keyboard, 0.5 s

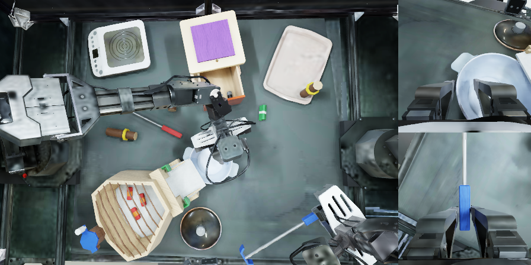R 254 550 -138, -16 98 -8, -52 -1 86, 14. L 57 658 -14, 24 66 -71, -94 -4 -35, 26. Camera 702, -3 100 9, 100 3 0

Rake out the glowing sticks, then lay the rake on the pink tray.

R> a5 f1 w9 x14 L> a13 r57 w26 i4 q2 j2
